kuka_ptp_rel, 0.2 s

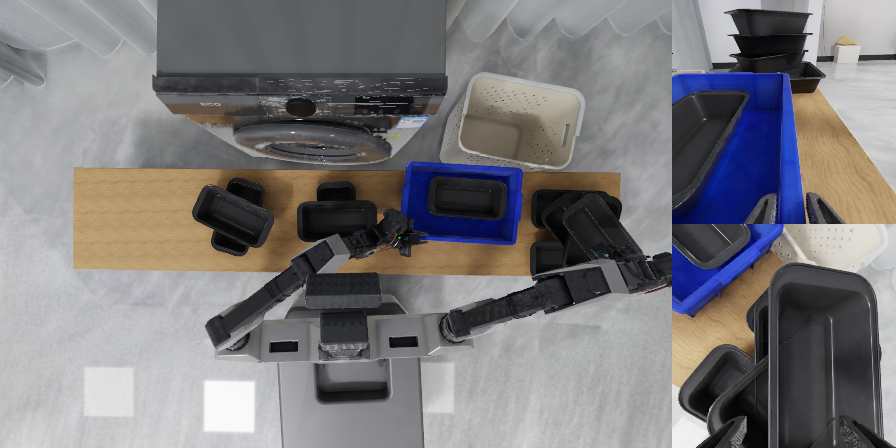R joints -79 112 -85 40 34 -107, 174 -702 568, 26 -24 -94, 55 -76 34, 51. L joints -61 158 -116 -12 -20 39, 227 -269 388, -9 -86 -49, -99 11 -1, 13. Camera 298 -15 1600, -1 2 -100, -4 -100 -2

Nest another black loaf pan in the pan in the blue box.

R: PTP_REL {A1 0.34, A2 -0.02, A3 1.70, A4 -2.00, A5 -0.15, A6 0.38}
R: GRIP(51.7)
L: GRIP(0.0)
